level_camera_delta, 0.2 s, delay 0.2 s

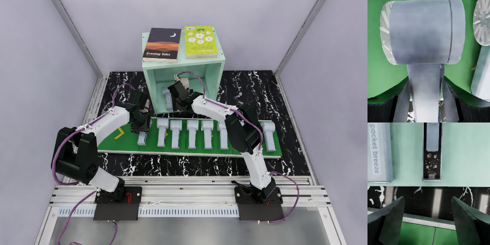R -15 769 562, -8 70 71, 99 -1 13, 59. L -212 778 404, 3 95 31, 100 -1 -7, 37. Camera 853, -1 86 51, 100 1 0

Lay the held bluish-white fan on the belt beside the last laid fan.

R498508516501501500499 L500505505501499501463
